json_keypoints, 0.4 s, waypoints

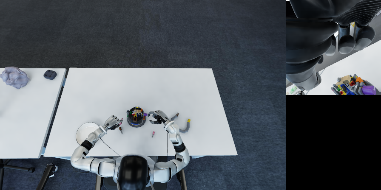R 300 -62 250, -22 92 -32, 90 32 31, 24, tips -40 76 128, -38 112 129, -32 75 77, -47 78 73, -57 81 60. L 288 139 127, 15 -55 -82, 71 -51 48, 17, tips 14 81 130, 12 111 128, 14 81 76, 29 84 75, 42 84 66. Camera -6 -28 1121, 48 2 -88, 8 -100 2
{"right": {"points": [326.2, -172.7, 288.1, 280.6, -68.7, 243.6, 319.7, -55.0, 256.9], "thumb": [-40.3, 75.6, 128.5], "index": [-38.3, 112.2, 128.5], "middle": [-32.5, 75.4, 77.3], "ring": [-47.1, 77.8, 72.9], "little": [-57.0, 80.7, 59.9]}, "left": {"points": [270.1, 205.0, 225.1, 301.1, 129.2, 135.6, 274.8, 148.0, 118.0], "thumb": [14.3, 80.6, 129.7], "index": [11.9, 111.0, 128.4], "middle": [13.9, 81.3, 76.4], "ring": [29.1, 83.8, 74.7], "little": [42.4, 84.4, 66.2]}}

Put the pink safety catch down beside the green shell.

{"right": {"points": [337.1, -56.5, 261.0, 244.6, 4.7, 210.6, 273.8, 34.5, 210.6], "thumb": [-40.3, 75.7, 128.4], "index": [-38.3, 111.8, 128.4], "middle": [-32.5, 75.4, 77.4]}, "left": {"points": [212.6, 187.2, 231.9, 214.9, 78.9, 179.3, 203.8, 87.4, 165.1], "thumb": [14.3, 80.5, 129.7]}}
